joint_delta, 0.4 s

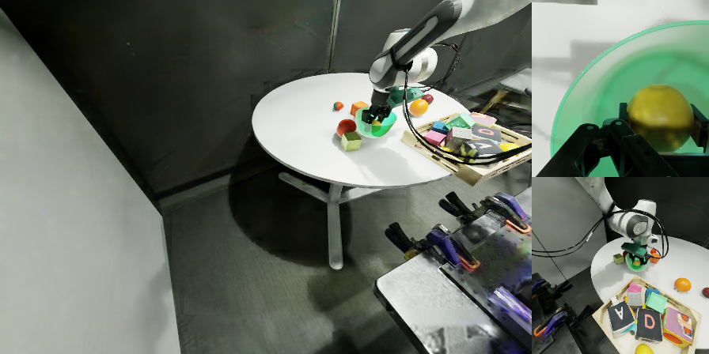R joints -16 50 2 -93 -2 143 -12, 662 -162 25, 0 1 -100, 1 100 1, 56. Camera 130 531 549, 66 -24 -71, -42 -90 -8

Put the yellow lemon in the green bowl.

R503495498494500499503460
